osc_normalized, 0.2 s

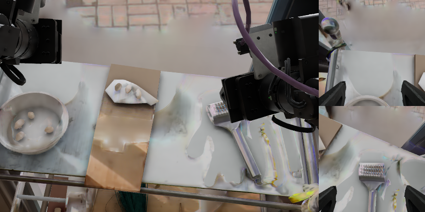R 422 -202 132, 61 18 -77, 30 -96 1, 75. L 514 146 144, 64 -6 -76, -7 -100 3, 59. Camera -6 2 714, 56 -8 -82, -5 -100 6

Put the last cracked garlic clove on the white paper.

[0.002, 0.002, -0.006, 0.000, -0.004, 0.000, -0.69, 0.002, -0.001, -0.003, 0.000, 0.005, 0.001, -0.34]
